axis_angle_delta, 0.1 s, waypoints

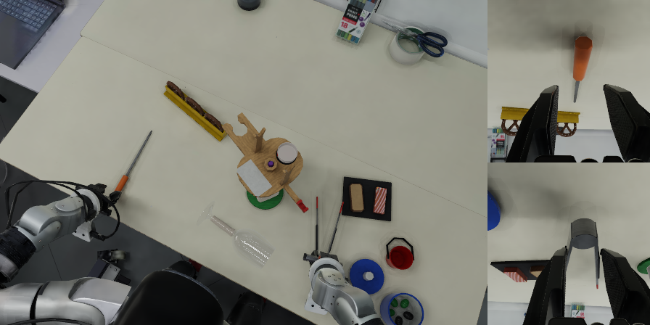R 263 -173 54, 46 11 -88, -22 98 1, 26. L 177 324 50, 57 5 -82, -8 100 0, 34. Camera 106 -58 940, 29 14 -95, 45 -89 0

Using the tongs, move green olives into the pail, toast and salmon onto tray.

right position: -0.5 -0.1 -0.3; rotation: 0.36 -0.01 -0.93 0.8; gripper: 2.4
left position: 0.0 0.0 0.0; rotation: -0.16 0.73 0.67 0.2; gripper: 3.4
